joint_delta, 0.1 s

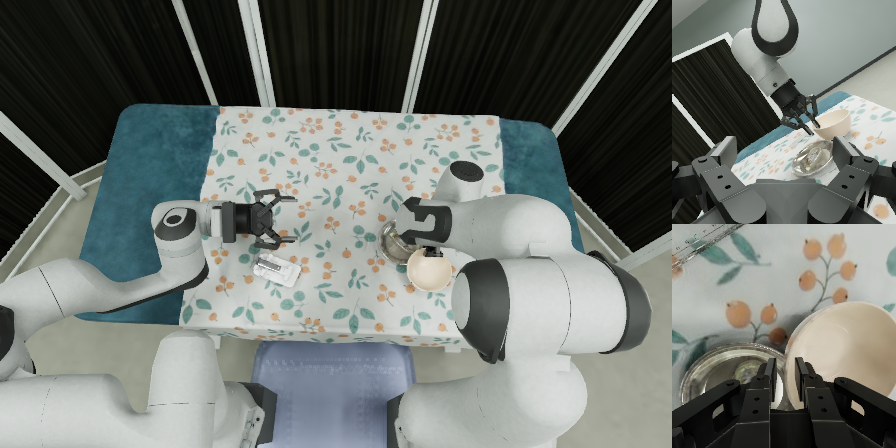R joints -8 9 9 -145 3 146 40, 431 -236 66, -12 5 -99, -99 -5 12, 18. L joints 96 75 -74 -145 -19 136 110, 431 110 199, 5 -100 0, -84 -4 -55, 85. Camera -21 -13 1144, 43 2 -90, 6 -100 0

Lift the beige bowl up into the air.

R501493499495493499506482
